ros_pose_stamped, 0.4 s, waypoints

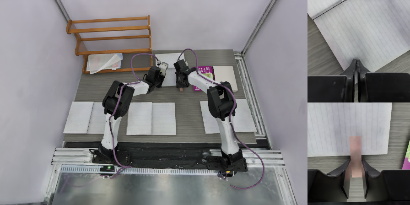R 473 -77 17, 50 4 -86, 8 -100 0, 17. L 501 55 23, 72 -35 -59, -44 -90 0, 0. Camera -154 23 949, 47 7 -88, 6 -100 -5
right_pose: {position: {x: 0.4734, y: -0.0771, z: 0.0174}, orientation: {x: -0.964, y: -0.040, z: -0.261, w: 0.008}}
right_gripper: {position: 0.0171}
left_pose: {position: {x: 0.5011, y: 0.0548, z: 0.0230}, orientation: {x: 0.870, y: -0.201, z: 0.439, w: 0.101}}
left_gripper: {position: 0.0000}

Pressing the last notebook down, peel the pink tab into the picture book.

right_pose: {position: {x: 0.4705, y: -0.0811, z: 0.0597}, orientation: {x: -0.965, y: -0.043, z: -0.257, w: 0.013}}
right_gripper: {position: 0.0113}
left_pose: {position: {x: 0.4992, y: 0.0558, z: 0.0192}, orientation: {x: 0.875, y: -0.201, z: 0.429, w: 0.097}}
